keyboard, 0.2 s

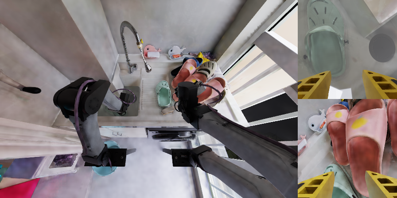R 211 410 294, 33 45 83, 69 49 -54, 43. L -234 661 288, -34 85 40, 54 -17 82, 45. Camera 556, 0 87 49, 100 0 0

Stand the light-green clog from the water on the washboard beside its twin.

R> r1 L> s1 x1
